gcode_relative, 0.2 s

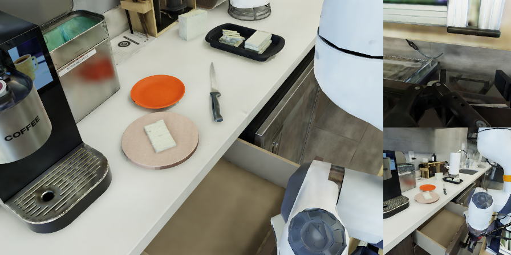R 140 240 66, 1 -28 -96, -4 96 -28, 66. Camera 108 590 790, 47 -56 -68, -79 -61 -5

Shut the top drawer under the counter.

G91 G1 X8.2 Y0.2 Z0.2 A0.0 B0.0 C0.0 S65.7
